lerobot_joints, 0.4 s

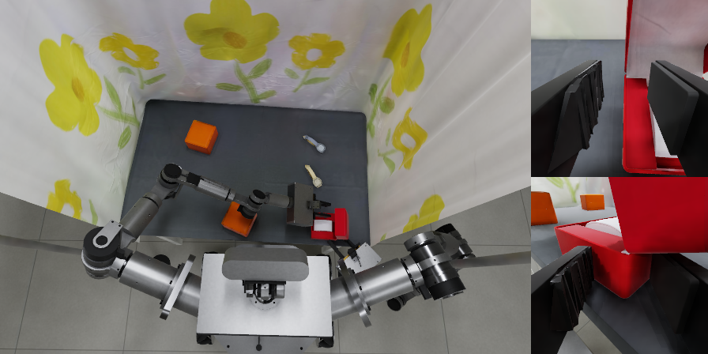R joints -92 63 -4 -81 72 -84 -42, 135 -263 22, 75 64 -14, 65 -76 0, 44. L joints 15 95 5 -77 -20 17 -53, 232 -216 90, -2 -84 -54, -100 3 0, 33. Camera -27 -3 1301, 30 1 -95, 3 -100 0
{"right_j1.pos": -91.9, "right_j2.pos": 62.5, "right_j3.pos": -4.2, "right_j4.pos": -80.5, "right_j5.pos": 71.6, "right_j6.pos": -83.8, "right_j7.pos": -42.4, "right_grip.pos": 61, "left_j1.pos": 15.2, "left_j2.pos": 95.1, "left_j3.pos": 4.8, "left_j4.pos": -76.5, "left_j5.pos": -20.2, "left_j6.pos": 16.8, "left_j7.pos": -52.5, "left_grip.pos": 45}

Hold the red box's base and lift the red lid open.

{"right_j1.pos": -91.9, "right_j2.pos": 62.5, "right_j3.pos": -4.2, "right_j4.pos": -80.5, "right_j5.pos": 71.6, "right_j6.pos": -83.8, "right_j7.pos": -42.4, "right_grip.pos": 61, "left_j1.pos": 12.9, "left_j2.pos": 98.5, "left_j3.pos": 5.7, "left_j4.pos": -72.2, "left_j5.pos": -22.7, "left_j6.pos": 15.6, "left_j7.pos": -52.8, "left_grip.pos": 44}
